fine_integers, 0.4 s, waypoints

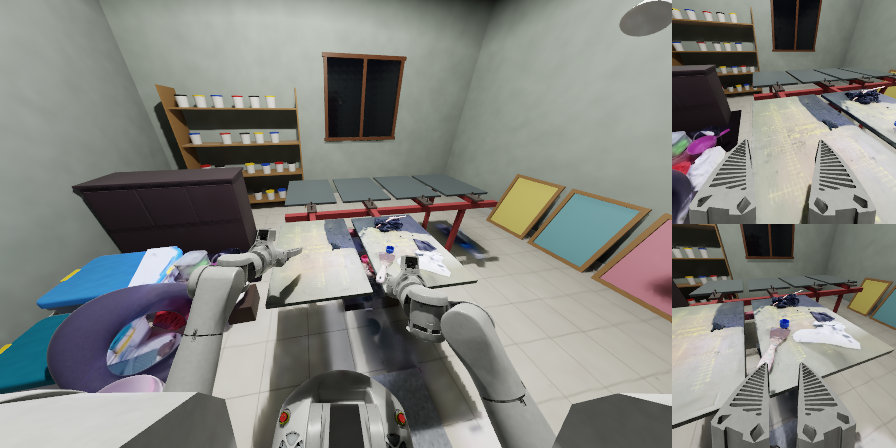R 382 -195 73, 81 -14 -57, -17 -99 0, 54. L 498 236 113, 88 -10 -47, -11 -99 0, 119. Base. Camera -119 26 590, 86 0 -50, 0 -100 0
38214,-19454,7346,27036,-2246,14179,5355,49778,23559,11270,26443,-1471,15849,11867,0,0,0

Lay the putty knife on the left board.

38245,-19524,7435,27043,-2222,14148,5422,49879,23644,11375,26450,-1450,15934,11867,1562,1189,-103
